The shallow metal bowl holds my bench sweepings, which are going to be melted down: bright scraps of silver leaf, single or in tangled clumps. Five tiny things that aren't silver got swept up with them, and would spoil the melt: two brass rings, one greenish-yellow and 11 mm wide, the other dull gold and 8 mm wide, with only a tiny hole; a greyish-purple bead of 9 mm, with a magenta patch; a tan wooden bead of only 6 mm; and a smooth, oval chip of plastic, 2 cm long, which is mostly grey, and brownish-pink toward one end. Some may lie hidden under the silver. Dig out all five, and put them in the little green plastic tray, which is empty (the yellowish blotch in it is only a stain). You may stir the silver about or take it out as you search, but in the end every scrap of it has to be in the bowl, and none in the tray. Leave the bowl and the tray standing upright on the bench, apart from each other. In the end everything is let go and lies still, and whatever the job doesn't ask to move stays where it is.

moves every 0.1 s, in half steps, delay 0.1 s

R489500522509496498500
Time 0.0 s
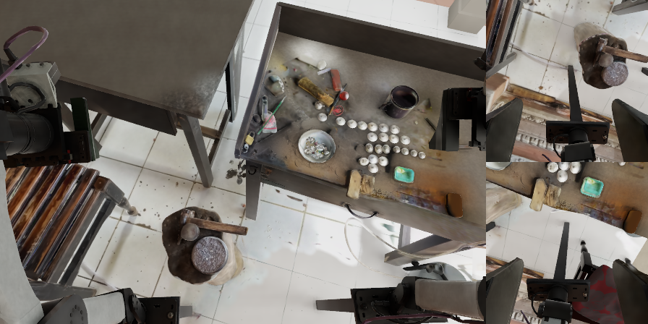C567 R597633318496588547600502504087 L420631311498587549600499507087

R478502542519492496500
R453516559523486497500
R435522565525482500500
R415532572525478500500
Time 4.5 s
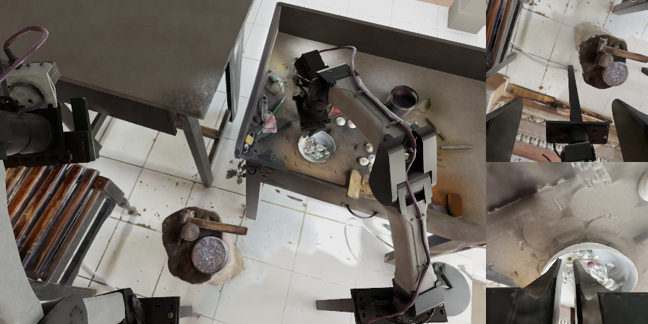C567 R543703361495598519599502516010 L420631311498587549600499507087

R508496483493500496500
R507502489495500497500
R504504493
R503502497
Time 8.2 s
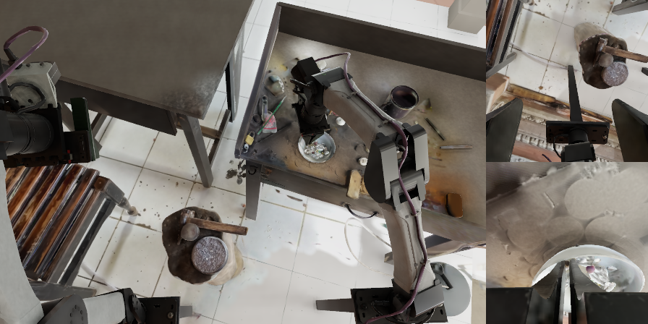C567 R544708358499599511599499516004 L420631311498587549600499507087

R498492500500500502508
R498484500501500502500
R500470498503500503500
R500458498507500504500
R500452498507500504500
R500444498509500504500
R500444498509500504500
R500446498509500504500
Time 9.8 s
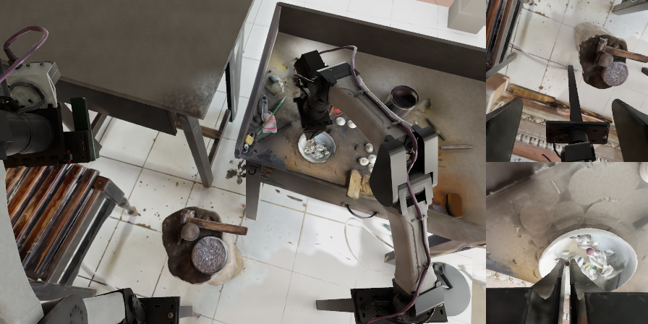C567 R544701358496599516599501516004 L420631311498587549600499507087

R502508499
R502508499
R502508500
R502508499
R502508500
R502508500
R500508500
R500506500
R500508500
R504490501501498502500
R507472504507496504500
R539462493507498504500
R567450485510500502500
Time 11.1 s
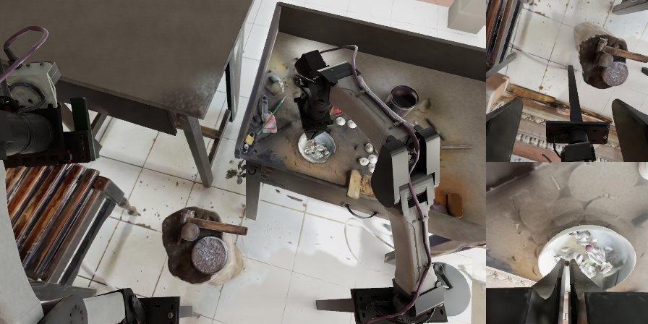C567 R545701357497599515598500518004 L420631311498587549600499507087

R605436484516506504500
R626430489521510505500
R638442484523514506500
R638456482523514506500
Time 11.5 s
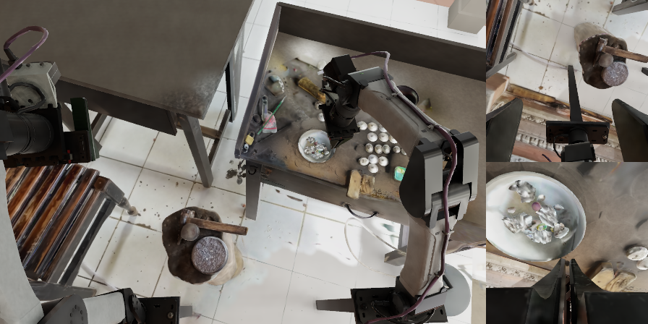C567 R562696348500599512599499513004 L420631311498587549600499507087

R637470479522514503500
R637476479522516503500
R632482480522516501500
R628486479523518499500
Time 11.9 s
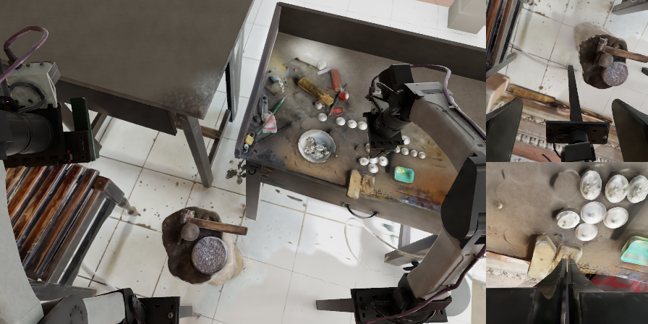C567 R587694340501599515600499501002 L420631311498587549600499507087

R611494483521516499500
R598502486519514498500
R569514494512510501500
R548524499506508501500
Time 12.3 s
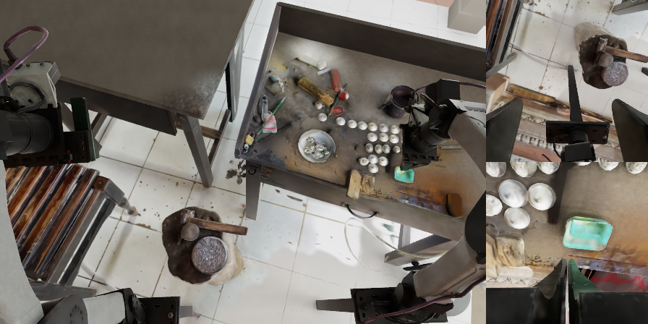C567 R605697332504599516599498489002 L420631311498587549600499507087

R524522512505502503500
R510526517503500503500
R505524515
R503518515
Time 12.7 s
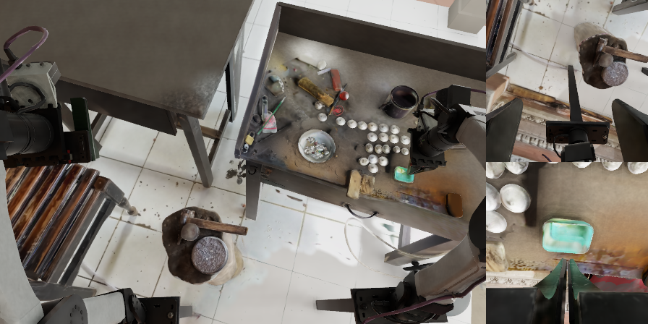C567 R609699331504599515599498486002 L420631311498587549600499507087

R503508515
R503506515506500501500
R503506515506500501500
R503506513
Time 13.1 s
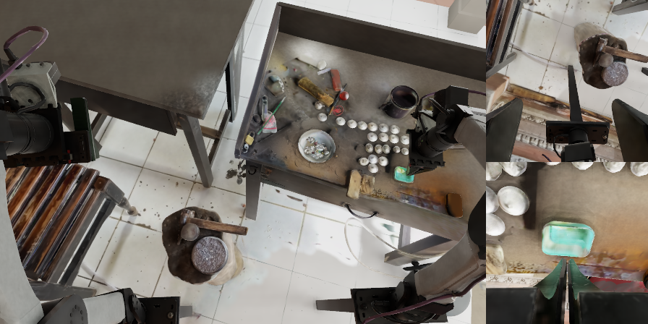C567 R609700331504599514599498487002 L420631311498587549600499507087

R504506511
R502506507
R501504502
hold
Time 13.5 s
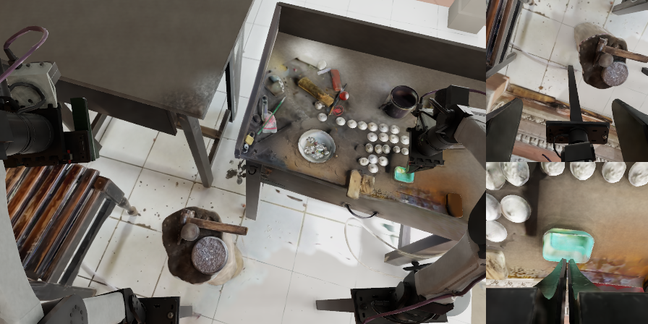C567 R610701333503599517599499487002 L420631311498587549600499507087

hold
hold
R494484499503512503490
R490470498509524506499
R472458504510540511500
